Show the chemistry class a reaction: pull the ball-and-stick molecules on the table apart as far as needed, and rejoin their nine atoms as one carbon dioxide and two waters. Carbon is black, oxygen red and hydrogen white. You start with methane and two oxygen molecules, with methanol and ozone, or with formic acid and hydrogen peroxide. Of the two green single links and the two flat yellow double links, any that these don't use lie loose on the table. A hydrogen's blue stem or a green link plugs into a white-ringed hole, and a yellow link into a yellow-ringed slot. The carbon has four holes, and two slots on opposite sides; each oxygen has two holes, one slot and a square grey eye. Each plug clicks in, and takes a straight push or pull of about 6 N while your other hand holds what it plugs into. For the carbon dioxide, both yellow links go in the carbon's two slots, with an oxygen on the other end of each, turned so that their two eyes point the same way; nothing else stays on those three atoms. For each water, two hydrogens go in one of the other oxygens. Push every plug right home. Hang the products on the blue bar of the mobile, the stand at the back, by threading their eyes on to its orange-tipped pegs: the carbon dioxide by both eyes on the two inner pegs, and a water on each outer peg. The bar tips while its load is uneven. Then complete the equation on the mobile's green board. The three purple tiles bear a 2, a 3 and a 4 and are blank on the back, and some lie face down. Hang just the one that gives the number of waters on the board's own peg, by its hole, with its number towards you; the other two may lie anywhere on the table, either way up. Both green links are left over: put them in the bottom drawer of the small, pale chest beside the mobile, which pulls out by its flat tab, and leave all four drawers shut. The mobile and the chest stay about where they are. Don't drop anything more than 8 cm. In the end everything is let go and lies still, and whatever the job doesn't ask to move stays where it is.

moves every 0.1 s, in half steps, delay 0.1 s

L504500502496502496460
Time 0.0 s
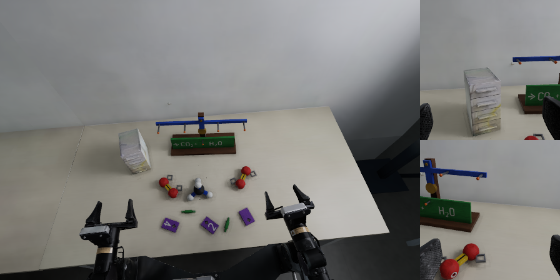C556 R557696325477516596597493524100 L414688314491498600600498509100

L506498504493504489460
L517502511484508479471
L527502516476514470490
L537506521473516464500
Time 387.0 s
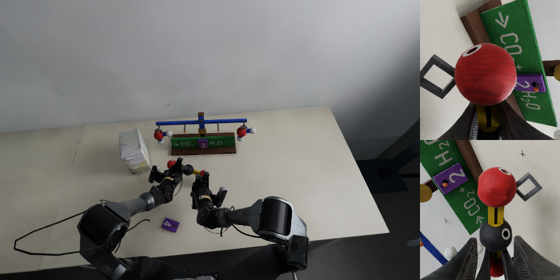C556 R479718345475547585465577447033 L464723364516562577536424554019

R564512449496506498500 L554494500499530510490
R572512447496506498500 L560496497499534514490
R566512455496506498500 L552496496499530512490
R573514458498506498500 L553496494501532514490
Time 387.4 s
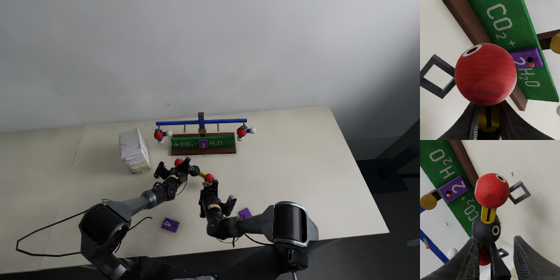C556 R487718337475547584465577446033 L472722363525564573548426548019

R580514456498506498500 L555496492501534516490
R573514463498506498500 L549496494501530514490
R577514468498506498500 L549496492501532516490
R585514466500506498500 L547496492501534516490
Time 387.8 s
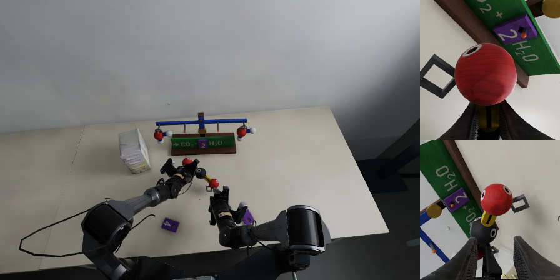C556 R496718330475548584465577446033 L479722361532566568560431539019

R578514472500506496500 L541496491503528514490
R584514476500506496500 L541498489503528516490
R590514479500506496500 L541498489503530518490
R582514482500506496500 L535496491501528516490
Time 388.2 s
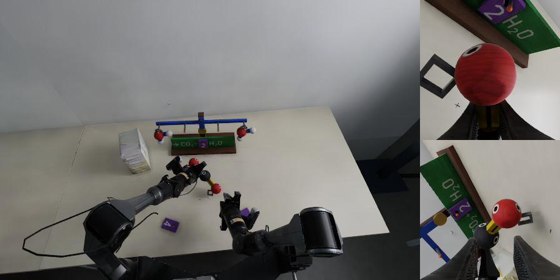C556 R507718326475547584465577446033 L485722359537569562572437528019

R579516486502506496500 L535496489502532520490
R579514490502506498500 L537498487504536522490
R567512495502506498500 L537498485504540526490
R552510498502506496500 L535498485506542529490
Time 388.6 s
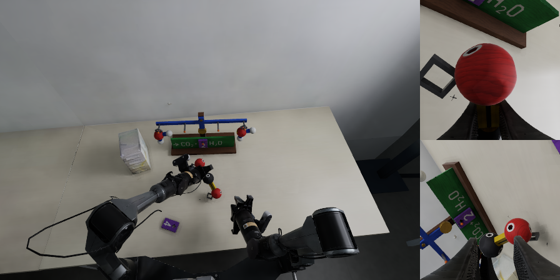C556 R517719323475547585465577447033 L490722356539573556583446513019

R534508501500506496500 L529498486504538528490
R526508502500506496500 L525498488506538531490
R522508502500504496500 L519498489507538535490
R522508502500504496500 L515496491509536535490
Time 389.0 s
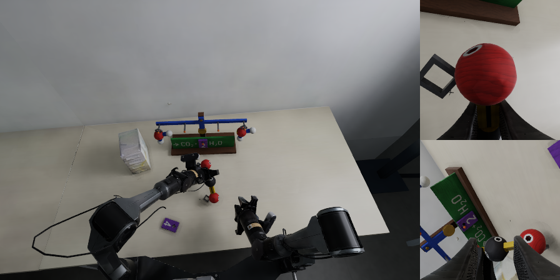C556 R520719322475546585464577447033 L493723354538579549591460494019

R522508502500504496500 L510494495509536537490
R520508502500504496500 L506494496509534537490
R516506501 L500492500509532537490
R512504503 L496492504511530539490
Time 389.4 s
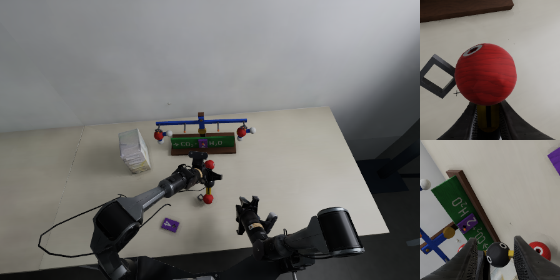C556 R521720323476547585464577448033 L494723352531583546594480474019

R506502502 L493496508513530539490
L491500511513528541490
L489508517515526541490
L488512521515526541490
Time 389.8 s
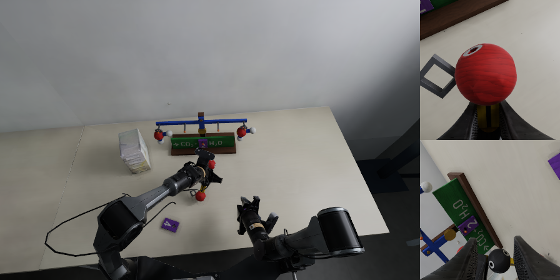C556 R522720323477547585464577448033 L491723354520586547591502459019

L486512525517524541490
L488508527517524543490
L488504529519522544490
L490500531519522544490
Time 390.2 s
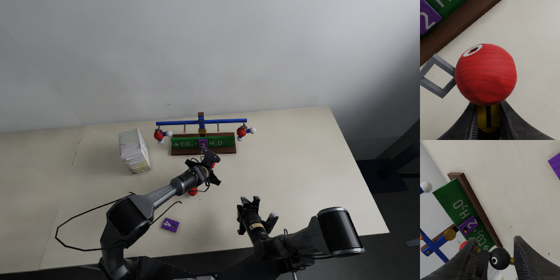C556 R522720323477547585464578448033 L488725358506585553581526448019

L489494533519520542490
L489490535521520542490
L491486537523518542490
L493484538523518542490
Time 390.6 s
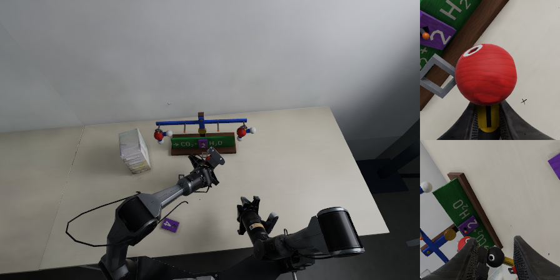C556 R522720323477547585464578448033 L486725364495579562566549443019

L497478540525518542490
L499474540527518542490
L503468538529516542490
L505464539529516542490
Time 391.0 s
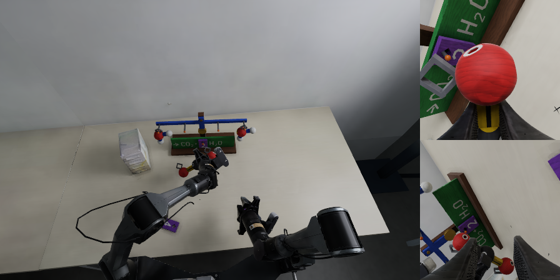C556 R522720323477547585464578448033 L485722371486566574544571445019

L509458537529514540490
L511454537531514540490
L515450533533514539490
L518450529533512537490
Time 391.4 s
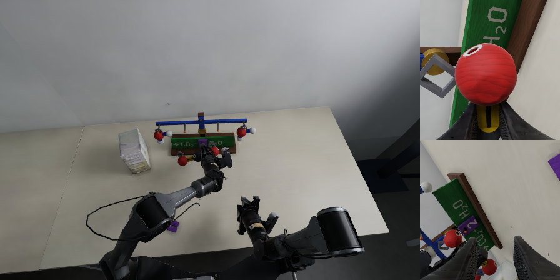C556 R522720323477547585464578448033 L487717377482552583525584453019

L514460521524508526490
L511464519521504520490
L509468519517502517490
L505470518517502515490
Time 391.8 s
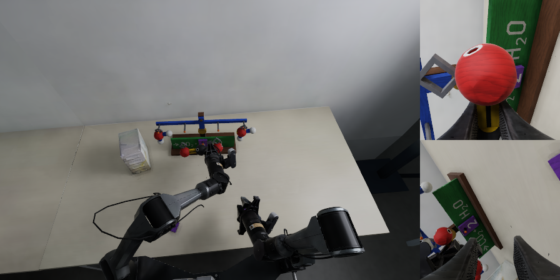C556 R522720323477547585464578448033 L491713381483539590511592462019

L505472516515502513490
L501476512513500511490
L499478514509498509490
L497480516508498507490
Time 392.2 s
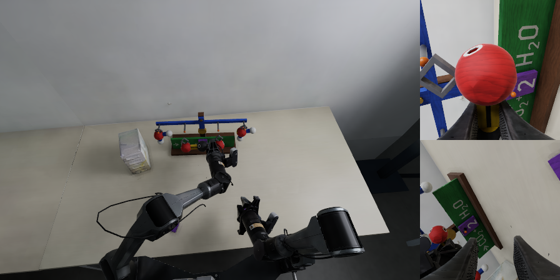C556 R522720323477547585464578448033 L492711383483533593505594467019

L497482518508498507490
L493484517506496504490
L491486513506496504490
L489486509504496504490
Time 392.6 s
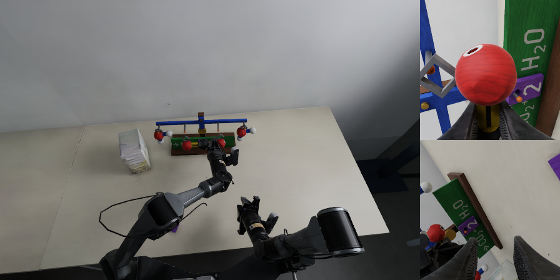C556 R522720323477547585464578448033 L493710385484532593503595468019

L490488505504496502490
L492488505504496502490
L492488505504496502490
L492488505504496502490
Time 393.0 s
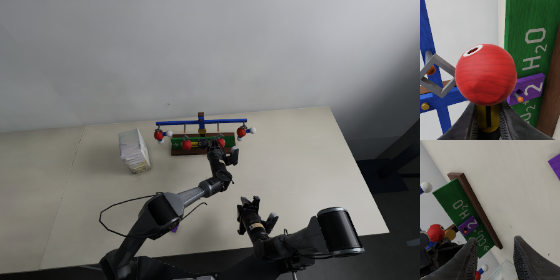C556 R522720323477547585464578448033 L493710386484531593503595469019

L490488503504496502490
L492492503
L496494502
hold
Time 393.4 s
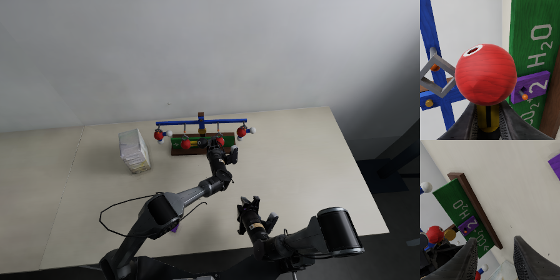C556 R522720323477547585464578448033 L492708386482530594502595470019

hold
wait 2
L498500502502504502490
L498498506506508502490
L497500510506506502490
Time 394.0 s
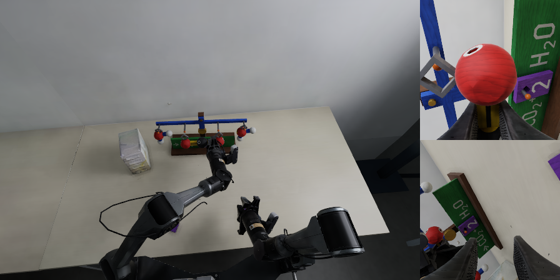C556 R522720323477547585464578448033 L491708387482529594501596471019

L499500514
L503498510
L505502510
L507504513
